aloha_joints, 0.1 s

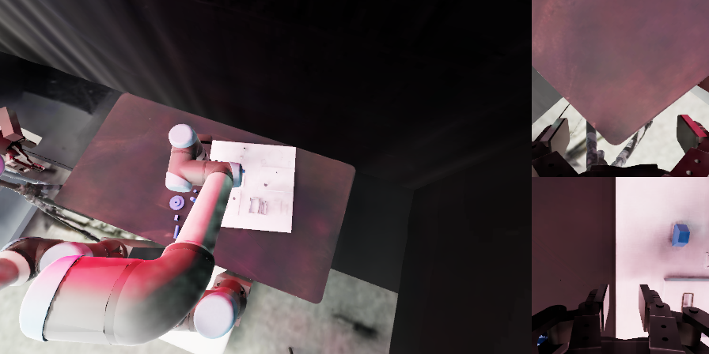R joints -166 -76 117 -131 -90 2, 452 0 69, -1 0 -100, 21 -98 -1, 25. L joints -169 -117 116 -90 -90 53, 271 440 298, 0 0 -100, -67 -75 0, 85. Camera 216 -334 976, 29 9 -95, 30 -96 0
[-2.949, -2.038, 2.030, -1.566, -1.569, 0.922, 1.00, -2.900, -1.322, 2.040, -2.285, -1.567, 0.031, 0.30]

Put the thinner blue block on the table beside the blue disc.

[-2.949, -2.038, 2.030, -1.566, -1.569, 0.922, 1.00, -2.991, -1.264, 1.959, -2.263, -1.567, -0.059, 0.30]
